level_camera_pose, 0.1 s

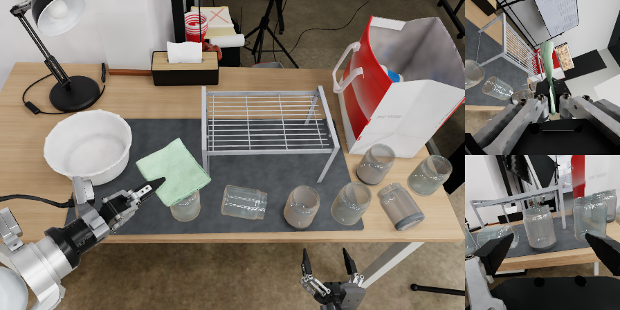R 246 778 299, -10 -4 99, 97 20 11, 101. L -104 531 319, 67 16 73, 35 -93 -12, 7. Camera 857, 3 81 58, 100 -4 0
R562695325490496599597520511101 L474633330567516573535407488007

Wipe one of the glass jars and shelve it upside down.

R562696326485495599597519516101 L474633330567515573557427463000
